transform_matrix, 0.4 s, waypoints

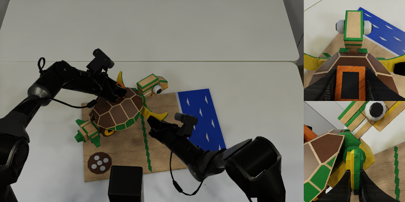R 359 -3 135, 75 64 -17, 37 -61 -70, 5. L 414 101 210, 37 -62 -69, -75 -64 17, 28. Camera -239 -34 1082, 58 3 -82, 6 -100 0
right matrix: 0.557 0.367 0.745 0.359 -0.462 -0.609 0.645 -0.003 0.690 -0.703 -0.170 0.135; gripper: 0.005
left matrix: 0.548 -0.752 0.367 0.414 -0.457 -0.636 -0.622 0.101 0.701 0.173 -0.692 0.210; gripper: 0.028

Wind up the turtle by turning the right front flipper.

right matrix: -0.023 0.656 0.754 0.359 0.276 -0.721 0.636 -0.003 0.961 0.223 -0.164 0.135; gripper: 0.000
left gripper: 0.000
